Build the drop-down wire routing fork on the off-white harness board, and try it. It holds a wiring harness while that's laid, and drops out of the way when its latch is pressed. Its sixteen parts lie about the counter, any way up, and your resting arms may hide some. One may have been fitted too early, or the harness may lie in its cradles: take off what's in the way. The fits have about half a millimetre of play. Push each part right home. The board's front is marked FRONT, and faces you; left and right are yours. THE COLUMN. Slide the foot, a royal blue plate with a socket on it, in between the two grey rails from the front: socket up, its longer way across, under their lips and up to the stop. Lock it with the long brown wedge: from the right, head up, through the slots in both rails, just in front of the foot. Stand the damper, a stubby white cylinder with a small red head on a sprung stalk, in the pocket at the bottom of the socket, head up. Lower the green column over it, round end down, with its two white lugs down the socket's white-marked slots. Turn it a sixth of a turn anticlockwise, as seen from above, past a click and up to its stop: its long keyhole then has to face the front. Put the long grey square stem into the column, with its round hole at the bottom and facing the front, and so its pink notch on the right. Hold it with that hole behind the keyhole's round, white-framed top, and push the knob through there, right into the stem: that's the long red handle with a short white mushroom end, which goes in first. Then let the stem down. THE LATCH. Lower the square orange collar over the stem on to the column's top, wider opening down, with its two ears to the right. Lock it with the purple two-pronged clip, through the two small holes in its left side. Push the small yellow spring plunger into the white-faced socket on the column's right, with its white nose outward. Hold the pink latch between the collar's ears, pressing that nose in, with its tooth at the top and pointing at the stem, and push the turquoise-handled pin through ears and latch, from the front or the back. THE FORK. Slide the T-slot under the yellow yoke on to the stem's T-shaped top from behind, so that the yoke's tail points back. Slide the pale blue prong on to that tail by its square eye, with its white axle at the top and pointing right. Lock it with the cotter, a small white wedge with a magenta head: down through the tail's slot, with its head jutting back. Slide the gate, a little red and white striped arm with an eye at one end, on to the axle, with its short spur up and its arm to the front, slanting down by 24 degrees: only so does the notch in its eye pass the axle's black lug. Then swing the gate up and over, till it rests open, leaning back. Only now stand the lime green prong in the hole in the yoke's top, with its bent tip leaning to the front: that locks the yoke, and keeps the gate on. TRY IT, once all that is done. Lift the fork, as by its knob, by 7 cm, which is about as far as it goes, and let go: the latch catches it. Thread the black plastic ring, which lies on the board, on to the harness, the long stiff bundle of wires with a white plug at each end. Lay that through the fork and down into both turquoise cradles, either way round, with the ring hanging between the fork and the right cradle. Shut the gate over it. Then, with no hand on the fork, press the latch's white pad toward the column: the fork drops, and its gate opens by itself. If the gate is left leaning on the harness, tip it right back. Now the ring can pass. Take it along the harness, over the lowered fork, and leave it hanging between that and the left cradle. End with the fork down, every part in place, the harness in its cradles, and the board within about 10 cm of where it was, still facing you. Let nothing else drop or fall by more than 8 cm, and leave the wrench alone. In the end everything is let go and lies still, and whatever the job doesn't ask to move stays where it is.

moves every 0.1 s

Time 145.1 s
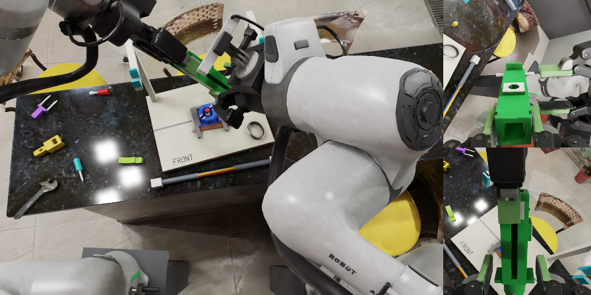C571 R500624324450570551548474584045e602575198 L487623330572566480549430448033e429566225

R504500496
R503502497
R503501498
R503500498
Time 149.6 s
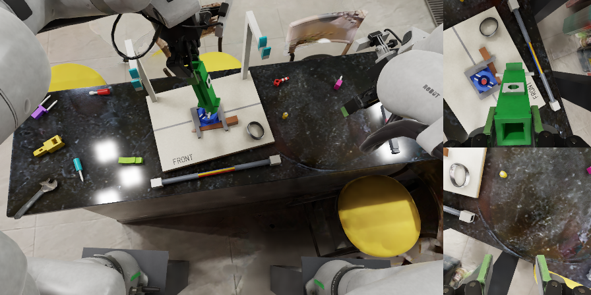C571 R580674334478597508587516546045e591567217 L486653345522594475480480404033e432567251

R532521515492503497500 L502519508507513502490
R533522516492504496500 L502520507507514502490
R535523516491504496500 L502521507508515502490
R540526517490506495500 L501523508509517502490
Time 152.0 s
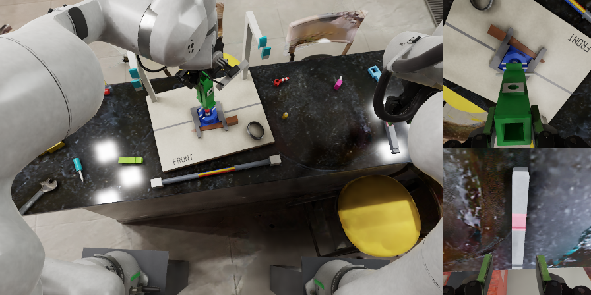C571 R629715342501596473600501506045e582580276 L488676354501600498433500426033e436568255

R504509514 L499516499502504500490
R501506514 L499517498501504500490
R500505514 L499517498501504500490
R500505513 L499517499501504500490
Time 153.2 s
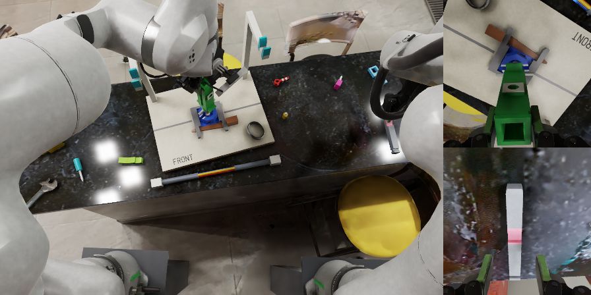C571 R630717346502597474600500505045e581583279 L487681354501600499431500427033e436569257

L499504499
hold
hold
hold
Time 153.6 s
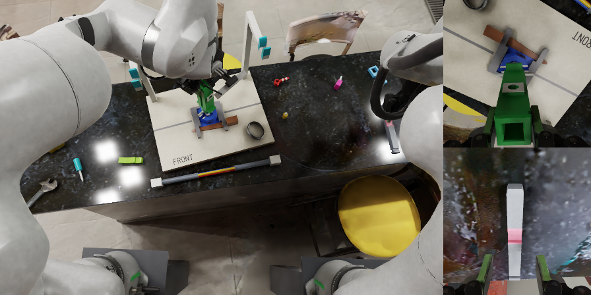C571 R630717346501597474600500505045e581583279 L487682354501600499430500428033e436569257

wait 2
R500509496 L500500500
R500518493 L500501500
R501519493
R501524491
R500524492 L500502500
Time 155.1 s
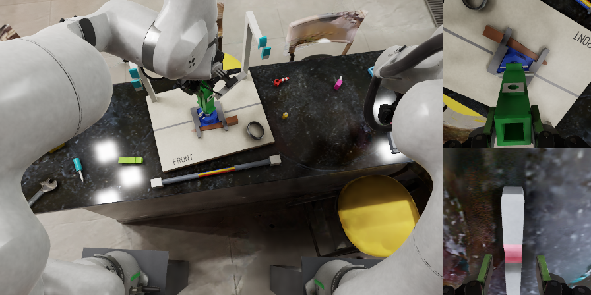C571 R631727343501597475600500505045e581586283 L487683354501600499430500428033e436569258

R499506498 L500502500
R499505498
R499504498 L500502500
R500503498
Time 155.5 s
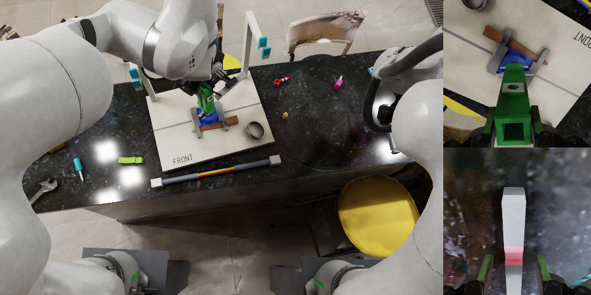C571 R630728343501597474600500505045e582586284 L487684354501600499430500429033e436569258

R500502499 L500502500
L500503500
L500505500
L500504500
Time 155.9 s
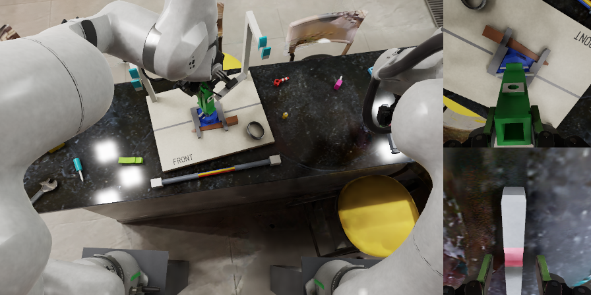C571 R630729342501597474600500505045e582586284 L487685354501600499430500429033e436569258

L500502500
hold
hold
hold
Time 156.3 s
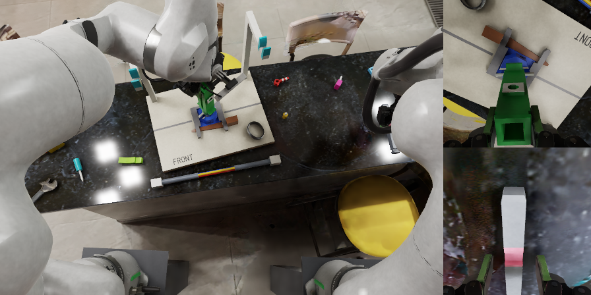C571 R630729342501597474600500505045e582586284 L487685354501600499430500429033e436569259

R500499500500500500460 L500502500
R500499500500500500460 L500504500
R500499500500500500460 L500504500
R500499500500500500468 L500504500
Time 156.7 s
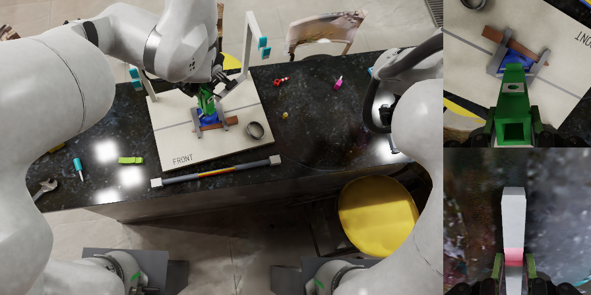C571 R630729342501597474600500505020e582586284 L487686354501600499430500429033e436569259

R500499500500500500478 L500503500
R500499500500500500481 L500503500
R500499500500500500481 L500502500
R500499500500500500481 L500502500
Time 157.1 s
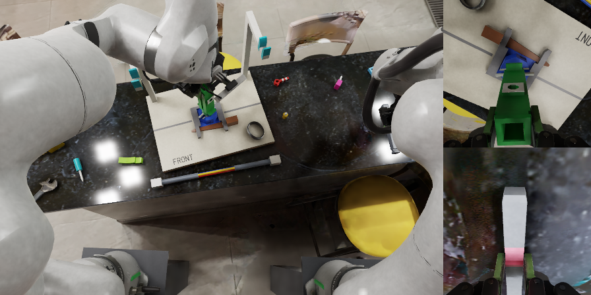C571 R630729342501597474600500505019e582586284 L487687354501600499430500429033e437570259

L500502500
L500503500
L500503500
L500503500
L500503500
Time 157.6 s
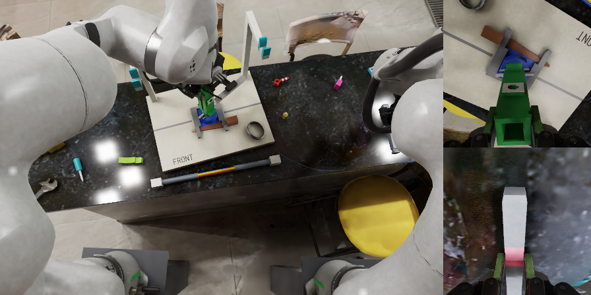C571 R630729342501597474600500505019e582586284 L487688354501600499430500429033e437570260

L500503500
L500504500
L500505500
L500504500
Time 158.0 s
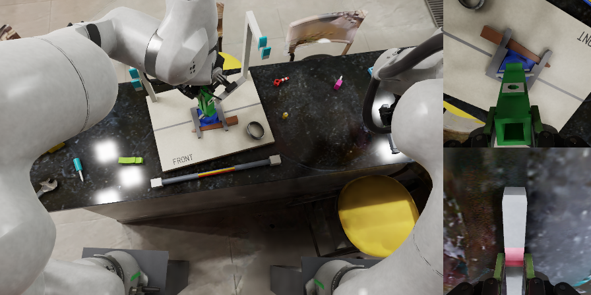C571 R630729342501597474600500505019e582586284 L487689354501600499430500429033e437570260

L500503500
hold
hold
hold
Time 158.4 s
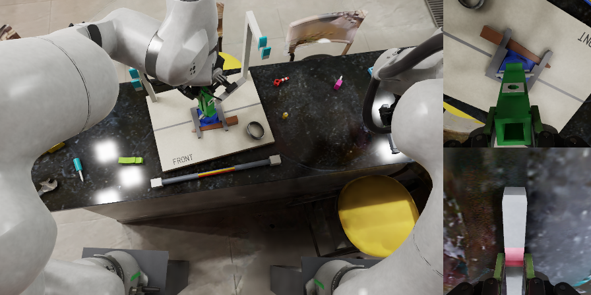C571 R630729342501597474600500505019e582586284 L487689354501600499430500429033e437570261

hold
L500503500
L500507500
L500507500
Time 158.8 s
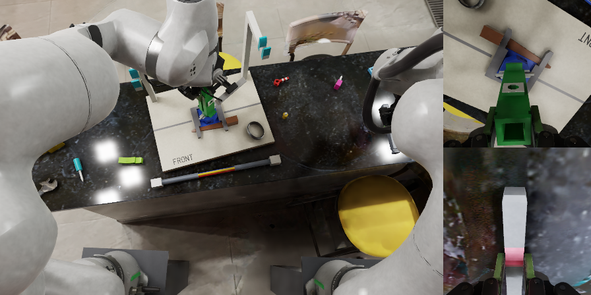C571 R630729342501597474600500505019e582586284 L487690354501600500430500428033e437570261

L500508500
L500508500
L500507500
L500508500
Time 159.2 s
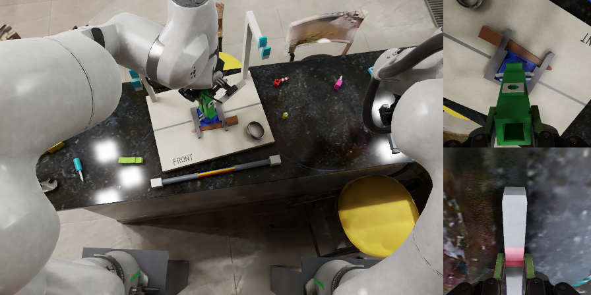C571 R630729342501597474600500505019e582586284 L487693354501600500430500428033e437571262

L500509500
L500508500
L500505500
L500502500
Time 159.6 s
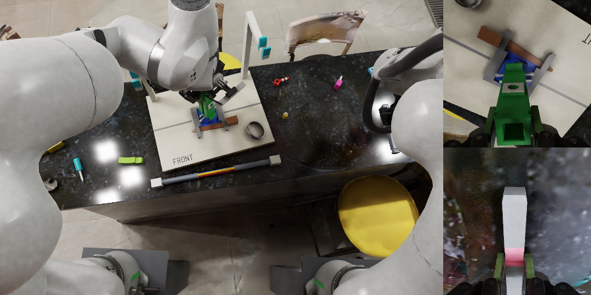C571 R630729343501597475600500505019e582586284 L487694354501600500430500428033e437571263

L500502500
L500502500
L500502500
L500502500
L500502500
L500502500
L500502500
L500502500
L500502500
L500502500
L500502500
L500501500500494500490
L500500500500488500490
L500500500500483500490
L500500499500481500490
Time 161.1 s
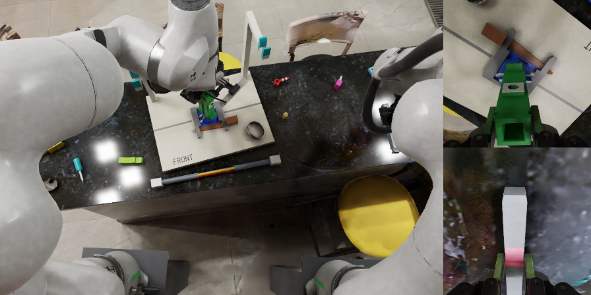C571 R630729343501597475600500505019e582586284 L487694354501600500439500421033e437571263

L500500499500479500490
L500500499500479500490
L500500499500478500490
L500500499500478500490
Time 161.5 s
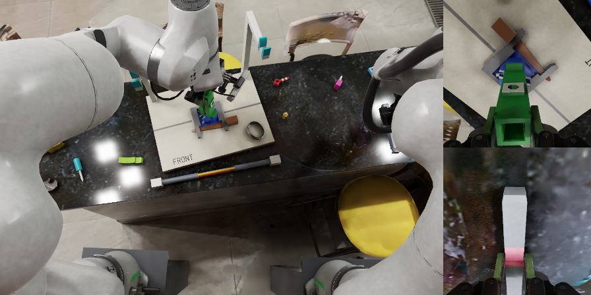C571 R630729343501597475600500505019e582586284 L487694354500600500458500409033e437571263

L500500499500478500490
L500500498501478500490
L500500498501478500490
L500500499501478499490
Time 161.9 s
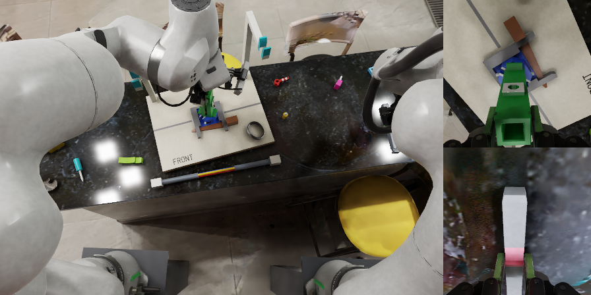C571 R630729343501597475600500505019e582586284 L487694354500600500479500402033e438571263

L500500499500478499490
L500500499500478499490
L500500499500478499490
L500500499500478499490
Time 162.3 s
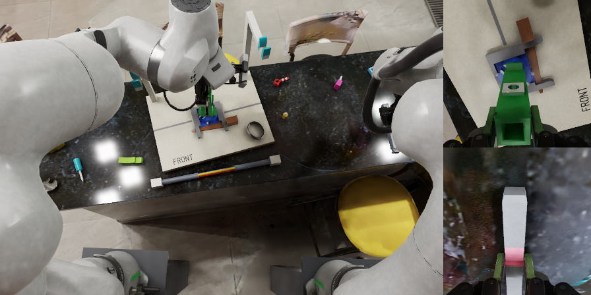C571 R630729343501597475600500505019e582586284 L487694354500600500500500400033e438571262

L500500499500477499490
L500500499500477499490
L500500499501477499490
L500500499501478499490
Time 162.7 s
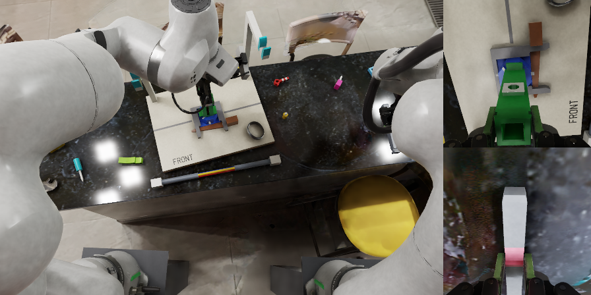C571 R630729342501597475600500505019e582586284 L487694353500600500523500403033e438571262

L500500499501484499490
L500500499500490499490
L501500500500495499490
L501500500500496499490
